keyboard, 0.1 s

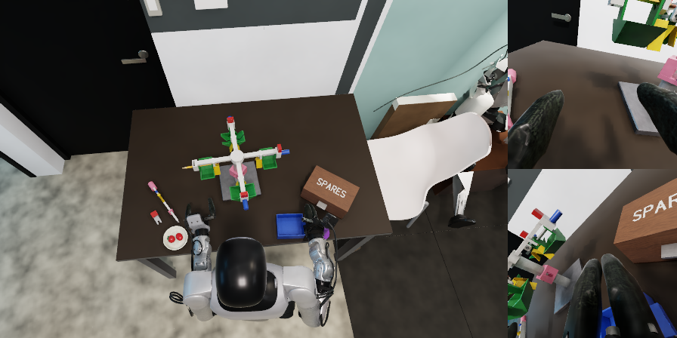R 202 1040 376, -8 23 97, 82 56 -7, 0. L -198 1094 408, -16 8 98, 96 -22 17, 71. Camera 1198, 1 89 45, 100 -1 0

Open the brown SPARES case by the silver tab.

R> d5 f9 w3 k5 e4 l2
